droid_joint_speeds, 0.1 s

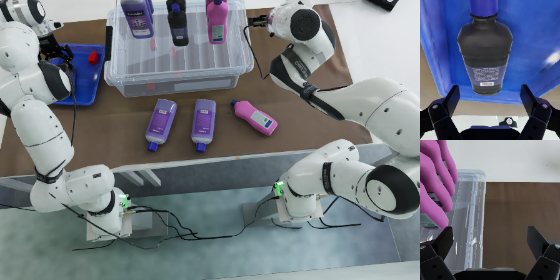R joints 24 -37 -7 -143 -33 149 39, 506 -280 373, 73 2 -68, 1 -100 -1, 88. L joints 10 42 3 -69 1 83 10, 584 594 77, -47 -6 -88, 11 -99 1, 87. Camera -195 -29 1110, 35 -2 -94, -9 -100 -1

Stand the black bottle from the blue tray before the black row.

[0.08, -0.09, -0.28, 0.16, 0.19, -0.41, -0.41, 0.00, 0.01, 0.01, -0.01, 0.01, 0.01, 0.00, 0.00, 0.00]
